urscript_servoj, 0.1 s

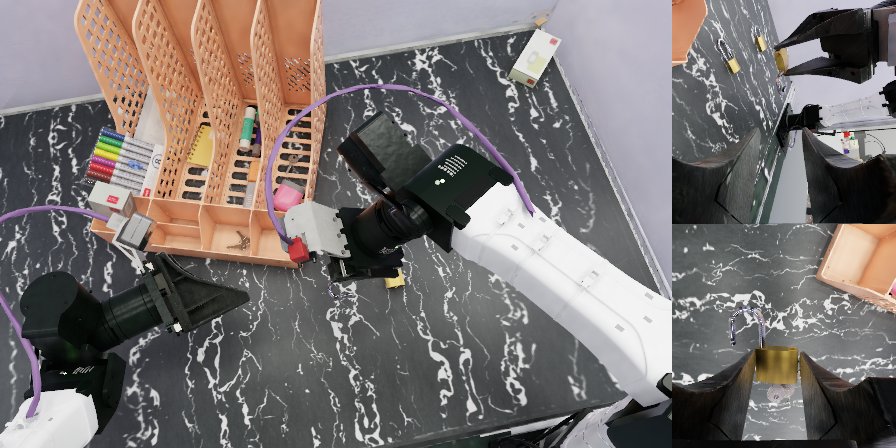R joints 30 105 92 -61 -31 -57, 305 -54 147, -4 56 -83, 100 4 -3, 37. L joints -6 89 33 42 66 -59, 290 104 164, 30 -95 -11, -27 -19 94, 35. Camera 146 -3 753, 34 -6 -94, -20 -98 -1
servoj([0.5303, 1.8257, 1.6137, -1.0637, -0.5414, -0.9902]) # right
rq_move(151) # right
servoj([-0.1018, 1.5502, 0.5720, 0.7352, 1.1515, -1.0284]) # left
rq_move(158) # left

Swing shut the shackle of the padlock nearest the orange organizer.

servoj([0.5232, 1.7857, 1.6253, -1.1028, -0.6130, -1.0358]) # right
rq_move(255) # right
servoj([-0.3088, 1.8180, 0.6360, 1.0922, 1.1327, -1.5081]) # left
rq_move(155) # left
